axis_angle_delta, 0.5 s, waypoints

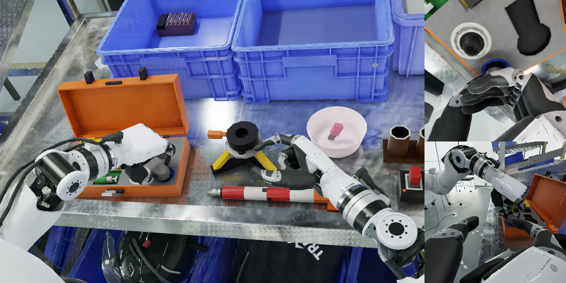R 468 -95 157, 6 100 1, 100 -6 0, 38, tips 14 96 191, 13 162 201, -3 112 149, -21 118 147, -39 122 154. L 534 115 56, -7 -36 -93, 83 -54 15, 26, tips 74 110 180, 67 162 186, 66 116 142, 83 113 134, 100 129 128. Camera 3 -176 721, 66 21 -72, 10 -98 -19

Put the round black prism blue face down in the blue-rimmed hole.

right position: 0.1 0.0 0.0; rotation: -0.86 -0.28 0.41 0.2; gripper: 4.4; thumb: 0.0 0.1 0.0; index: 0.0 -0.1 0.0
left position: 0.5 -0.1 -0.4; rotation: 0.10 0.99 0.01 9.3; gripper: 0.0; thumb: 0.0 0.0 0.0
